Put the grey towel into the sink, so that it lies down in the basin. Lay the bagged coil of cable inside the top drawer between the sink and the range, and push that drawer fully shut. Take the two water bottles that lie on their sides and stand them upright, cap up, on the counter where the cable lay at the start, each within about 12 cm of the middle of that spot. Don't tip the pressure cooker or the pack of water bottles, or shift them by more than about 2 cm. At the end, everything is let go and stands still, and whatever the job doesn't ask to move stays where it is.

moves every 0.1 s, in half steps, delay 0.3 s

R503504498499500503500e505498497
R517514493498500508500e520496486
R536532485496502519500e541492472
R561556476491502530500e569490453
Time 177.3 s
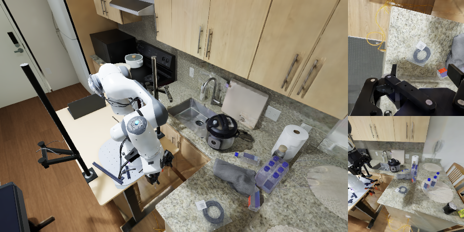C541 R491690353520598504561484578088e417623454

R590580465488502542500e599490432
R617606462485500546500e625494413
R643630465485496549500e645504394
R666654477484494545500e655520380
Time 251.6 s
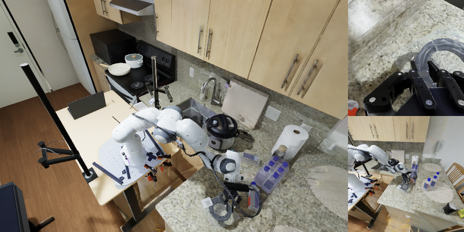C541 R584781350495572430401505513026e494664413

R462486516505502511490
R469482511505500507490
R478480507
R486484505
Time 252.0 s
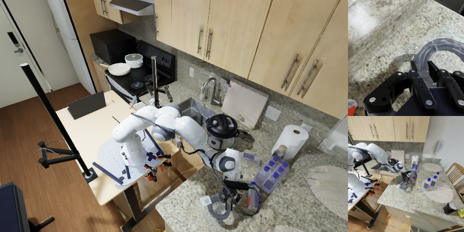C541 R581779351493572431401503513026e492661414

R494492502
hold
R503506501
R504508499
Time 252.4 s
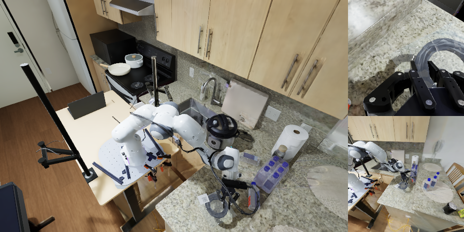C541 R578776352491573432401500513026e490658414

R506506498
R508504497
R508504497
R508504497
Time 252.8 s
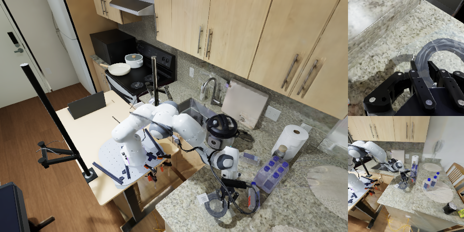C541 R577776352491573433401500513026e489657414

R508504497
R508504497
R508504497
R508504497
R508504497
R506504498
R504504499
R504502499
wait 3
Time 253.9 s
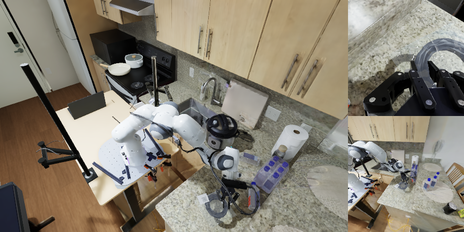C541 R578776352491573433401500513026e490658414

hold
hold
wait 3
R498494501e499498503
R503480505501502502490e496492505
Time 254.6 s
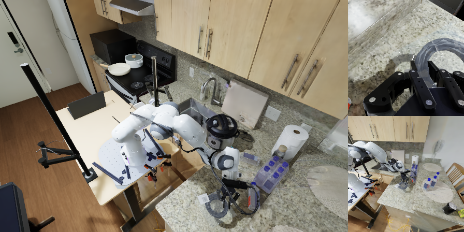C541 R578776352491573433401500513026e490658414

R509458513503502501490e491482511
R512430525507504500490e484468518
R515400540511504502490e475452527
R514370556517502503490e465438534
R513346573521500505490e456426542
R511328591525496505490e446420549
R508316611529492504490e438416554
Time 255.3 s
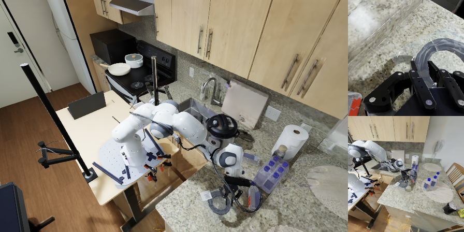C541 R581772354492575435401502515026e490657415

R502308631536486502490e430414560
R495302653540480502490e421414566
R487294676543474500490e413416571
R479290700545466498490e405420574
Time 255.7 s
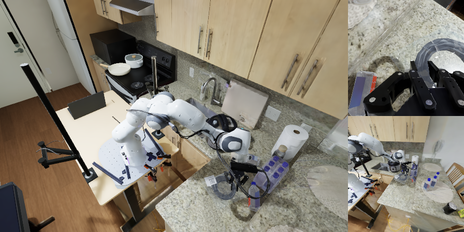C541 R587746368493584446401502516026e483646422

R474350646532472500490e428442554
R467348661533466499490e423448557
R458344683539458497490e418452561
R448324729547444495490e405452570
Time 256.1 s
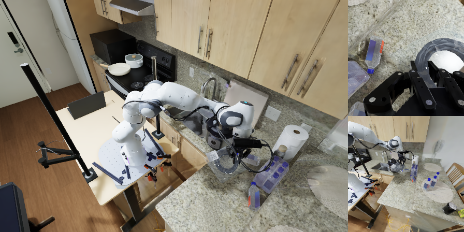C541 R590717395501594465400503505026e473635431

R452358675533456495490e421462554
R436344694530448491490e410464559
R419342715534440489490e405470562
R434386663529452493490e427478545
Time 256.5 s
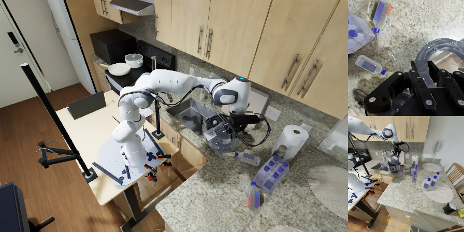C541 R587697419507598483401506490026e464629439

R416370686528444488490e417482552
R394362707530434487490e408486557
R415396659524446489490e429490546
R394386679521440485490e419494555
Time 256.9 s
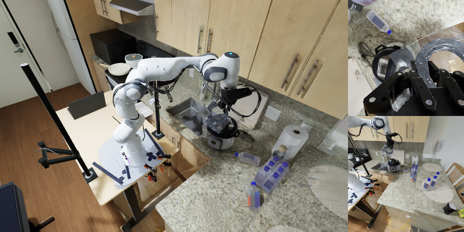C541 R580674451515599502407515468026e452624447

R374384692522432483490e413498557
R348378722525422480490e406504561
R381410656518442483490e427504550
R373418652515442483490e424508549
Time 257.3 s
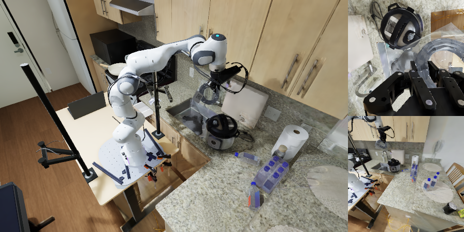C541 R565654484518596523422528444026e440622455

R367426649515440483490e429512548
R354430662518434483490e429516548
R352434656515436480490e431518547
R360446636514442481490e434520545
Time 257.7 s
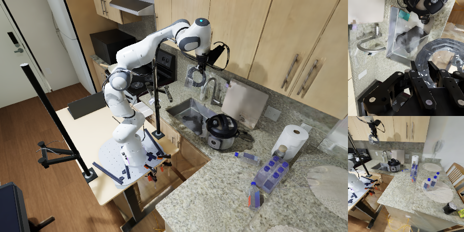C541 R545639513516591538446541426026e428623462

R383460609510450483490e444518538
R410472578507460486490e458516531
R445484547505472489490e476512521
R475490520505482494490e489506512
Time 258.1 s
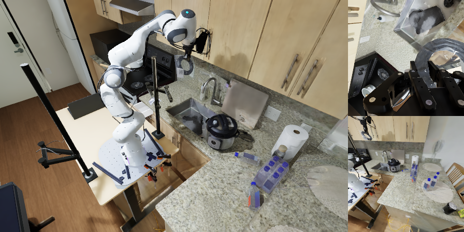C541 R523629538510586550474551418026e419625468

R493496505503490498490
R503498498504492499490
R504498495503494501490
R505498494503494501490
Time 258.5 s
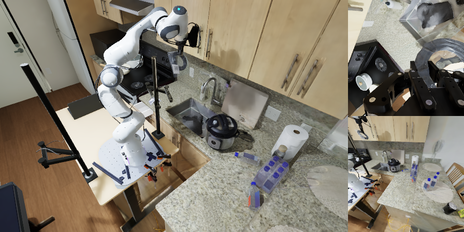C541 R513627547508585552487553416026e414627471

R505498494
R507498495
R505498497
hold
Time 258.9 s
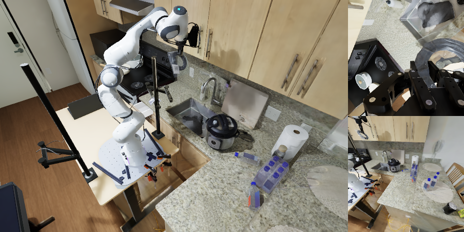C541 R513627547507585553488553416026e414627471

hold
hold
hold
R496500508e496502505
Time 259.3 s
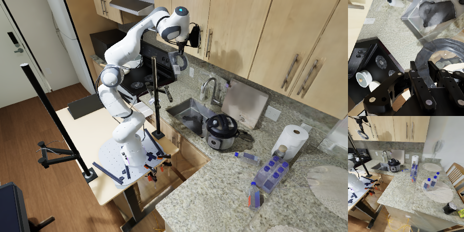C541 R514626546506584554489554417026e415627471

R491502523497500495490e492504510
R481508550494496492490e488508518
R469516579493494486490e481514530
R457524611490490482490e475522541
R446538641489488476490e469528555
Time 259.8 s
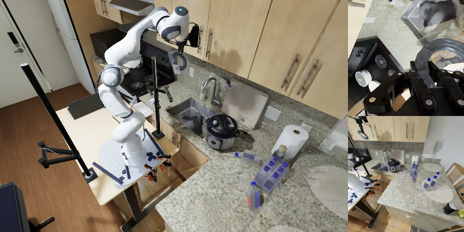C541 R513627547505584554490554417026e415627471

R436552665486486473490e465536565
R424572683484484470490e460544573
R411594696484482470490e460552580
R398618705483480471490e459560586
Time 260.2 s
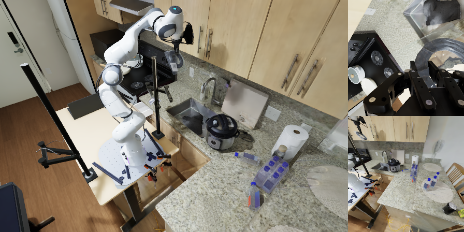C541 R505631564505586550502550414026e413629476

R386644709484480472490e461568589
R376670708483478475490e463576591
R418622646489486481490e473558567
R411638640490486482490e475564566
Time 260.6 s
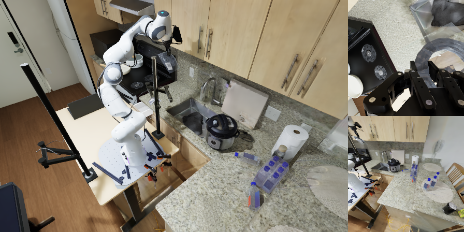C541 R488647594508590544520541411026e408635486

R395658641492482484490e479568565
R360698653490474490490e481576568
R390648616494482492490e484562552
R383670609494482492490e484572555
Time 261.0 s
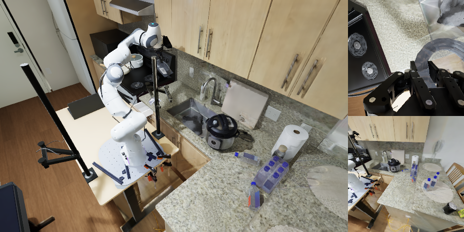C541 R471674618510593536534531411026e404645498

R371688602495482496490e487576555
R340718599495478503490e491582554
R376658574497484502490e492566542
R374664564498486504490e491572540
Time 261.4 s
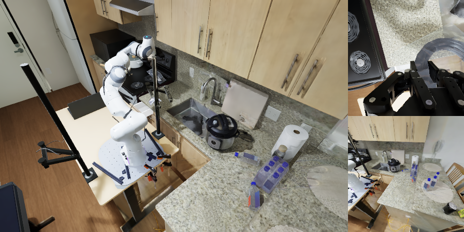C541 R452705634506595530545524414026e402655506

R365666553498486508490e494572538
R340682546499486513490e498574536
R331688535498486516490e495578532
R337674524498490516490e494576531
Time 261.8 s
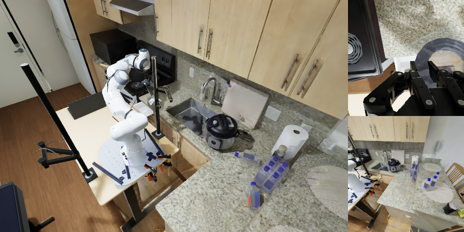C541 R433737642499597523553520417026e401666513

R350648518501492516490e495570525
R366616513503494515490e496560519
R384584514505496514490e497548514
R405552516505498511490e497536509
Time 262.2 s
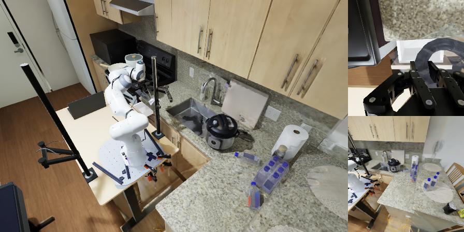C541 R411769642487598517556521420026e401676517

R427522521507500507490e496524505
R448498523507500503490e497514502
R462484526507500500490
R466478525509500499490
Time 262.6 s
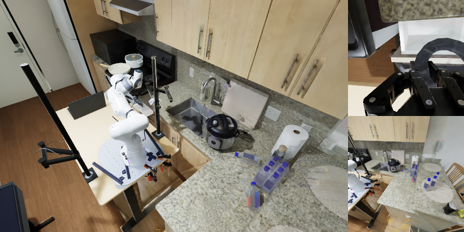C541 R398787640479597514556524421026e401683520

R468478524508500497490
R467482520508500497490
R465482519508500497490
R470486516505500497490
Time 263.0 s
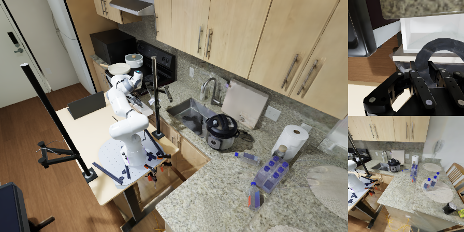C541 R396788641477596514555525421026e402684521

R482490510
R493498505
R504502502
R509504499
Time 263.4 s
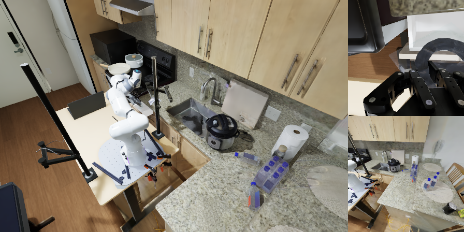C541 R392786643476596517555527421026e401684520

R509504499
R507500500
R504498499
hold
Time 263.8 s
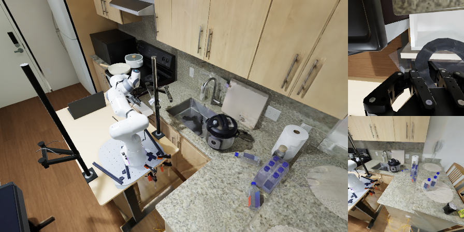C541 R391785644478596517555527421026e401684520

hold
hold
hold
hold
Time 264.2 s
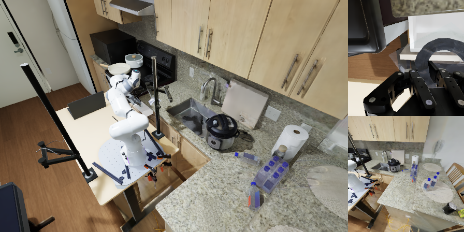C541 R392786644479596517556527421026e401685520

R503516505
R508530512502500499490
R512544518
R515554526
R517558532
R515558536506500501490
R513556537
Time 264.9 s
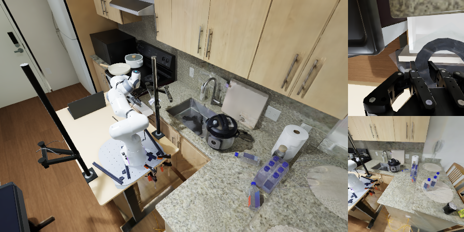C541 R393789644480596517556526421026e401687521

R510554539507500503490
R507552539507500503490
R508550540507500503490
R509546538508500502490
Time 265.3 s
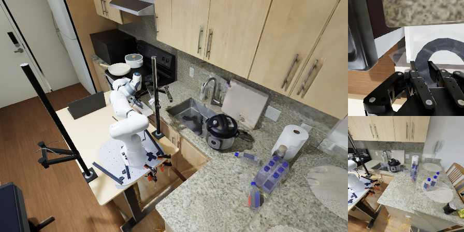C541 R396797646482597517557525422026e404696523

R510544537512498499490
R513538533515498497490
R512534528518498495490
R513528523519498492490
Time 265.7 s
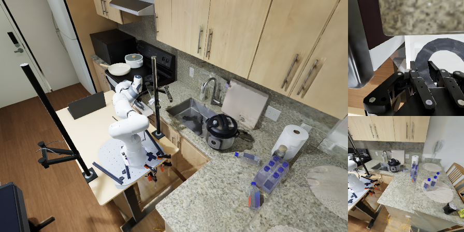C541 R397804649483597518557525422026e407704525

R511524517519496492490
R512520511519496489490
R515520504519494489490
R517520500518494488490
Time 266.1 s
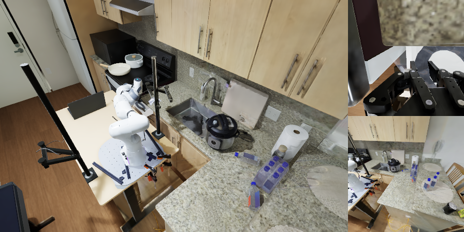C541 R399810653487596526559528424026e408710525

R521522498518496488490
R521522498518496488490
R521524495519496489490
R520530494519496489490
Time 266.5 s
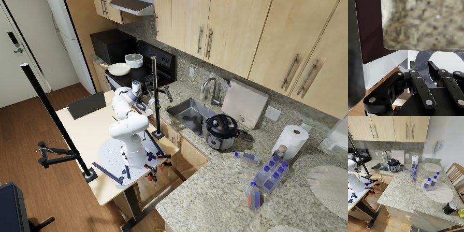C541 R400813655492594534562531428026e405711524

R518536490518496488490
R517542489518496488490
R518546488518496488490
R517552486517496489490
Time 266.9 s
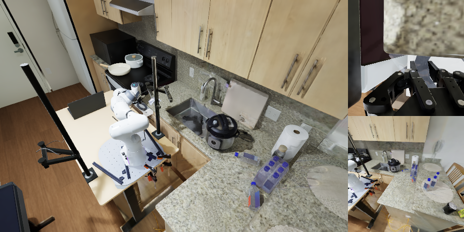C541 R402814657498590543565534432026e402712522

R515554483514496488490
R513558479509496492490
R511562478509496492490
R513568477509496492490
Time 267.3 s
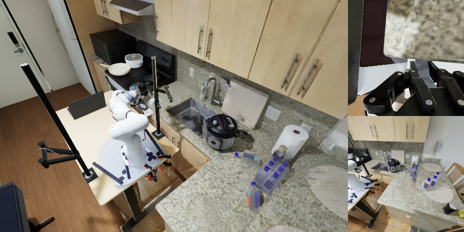C541 R404814658503586551568536436026e399713521

R513570477509496492490
R513570477504496492490
R513570477501496494490
R513570477e514536500
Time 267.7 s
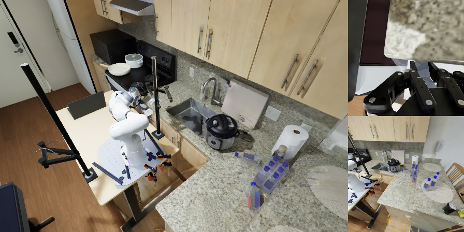C541 R404814659506582556569537438026e398714521

R513570477e517536500
R513570477
R513570477
R512570475
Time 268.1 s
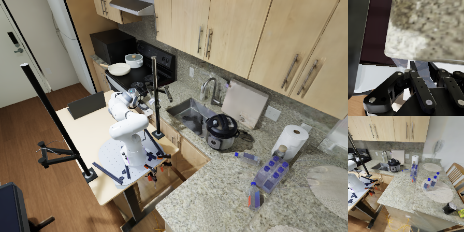C541 R405815659507581558571537440026e397715520

R512570475
R512568475497500502518
R512568475497500502518
R512568475497500502518
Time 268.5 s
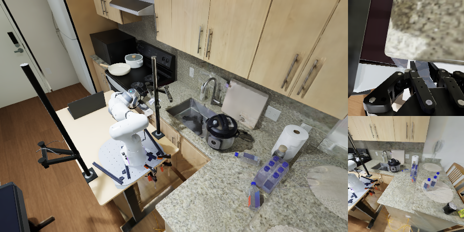C541 R405815659508580559572537441026e397715520

R515556483498500501511
R511530495
R508512502
R506510498
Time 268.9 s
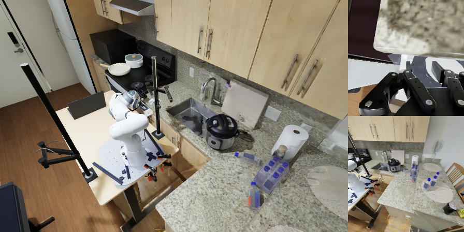C541 R405821656508581558571536440043e397717520

R505510497
R505510497
R505510497
R504508495
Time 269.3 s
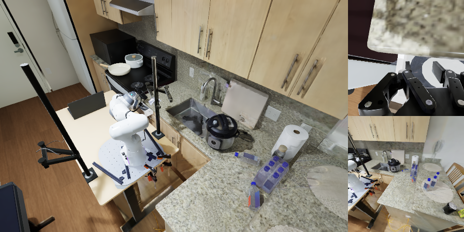C541 R406822656508581559571537440044e398719520

R502508496
R500494483
R501478470
R500460457496500501500
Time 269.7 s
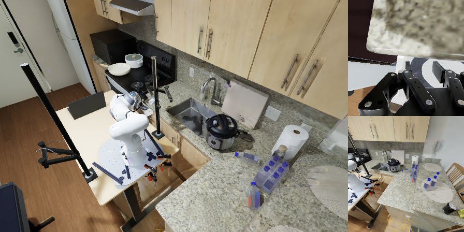C541 R406822656507581559571537440044e399719520

R501442444492502503500
R494428438477504513495
R489416437466506521495
R485412435455506526492
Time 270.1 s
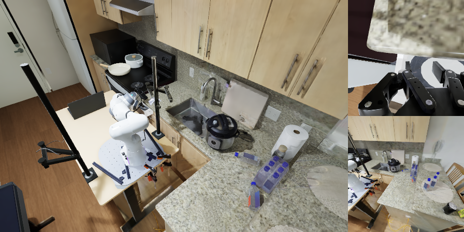C541 R406822655507580560572538441044e398716520

R484412434451506531500
R488414433449506532490
R492422431448508533495
R491434426451506531482
